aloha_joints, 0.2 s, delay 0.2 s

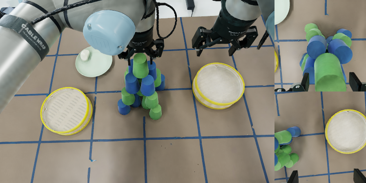R joints 92 -91 89 -92 -91 6, 503 -221 361, 6 -2 -100, -7 -100 2, 89. L joints -113 -108 -73 -89 90 -23, 518 2 312, 0 1 -100, 0 -100 -1, 68. Camera 188 -5 813, 40 4 -91, -2 -100 -5
[-1.980, -1.890, -1.279, -1.552, 1.577, -0.408, 0.76, 1.614, -1.581, 1.545, -1.606, -1.581, 0.102, 0.99]

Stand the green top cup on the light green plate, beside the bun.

[-1.980, -1.884, -1.284, -1.548, 1.575, -0.408, 0.14, 1.614, -1.581, 1.545, -1.606, -1.581, 0.102, 0.77]
